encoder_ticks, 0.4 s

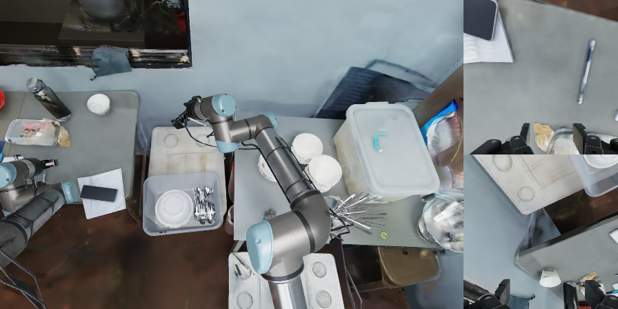R joints 107 -35 48 -140 -65 -35, 839 116 203, 39 56 -73, -86 51 -7, 88. L joints 102 -50 101 -174 -92 1, 706 675 27, 54 8 -84, -18 98 -2, 55. Camera 173 8 1143, 45 -9 -89, -5 -100 8
3268,1649,2595,458,1305,1649,88,3203,1483,3199,64,1006,2058,55

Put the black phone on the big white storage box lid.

3385,1820,2473,380,1312,1664,88,3203,1483,3199,64,1006,2058,54
